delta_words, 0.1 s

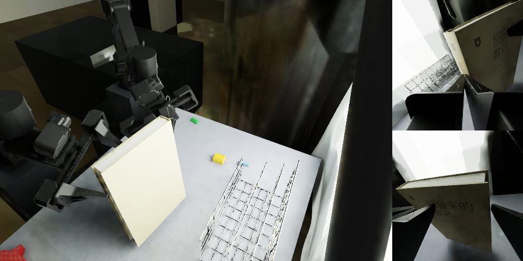R -148 343 267, 96 19 -23, -27 27 -92, 86. L -58 360 371, 39 16 -91, -87 39 -31, 0. Camera 555, 0 68 74, 100 0 0

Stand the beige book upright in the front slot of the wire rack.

R right 8 up 10 away 7 tipnear 2 ccw 2 tipright 3 L left 1 up 10 near 2 tipnear 1 cw 1 tipright 2
